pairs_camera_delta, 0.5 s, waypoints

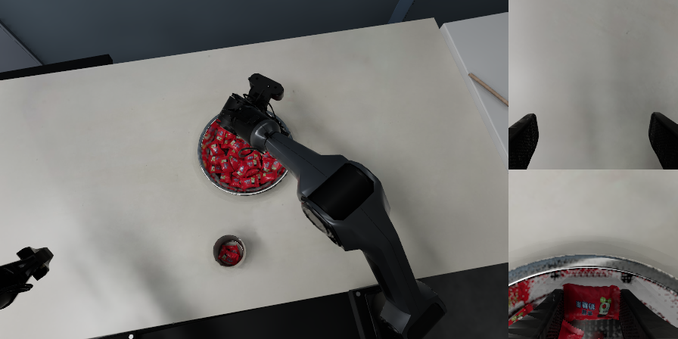R 22 -113 807, 24 -4 97, 86 47 -19, 41. L -413 179 577, -11 -10 99, 81 -58 3, 84. Camera 760, -1 -31 -95

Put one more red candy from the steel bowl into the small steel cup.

R: position x=-11 y=+21 z=-81 rotation rx=-3.0 ry=-3.8 rz=-3.8 grip=-5 | L: rotation rx=-0.1 ry=-0.1 rz=+0.0 grip=+1
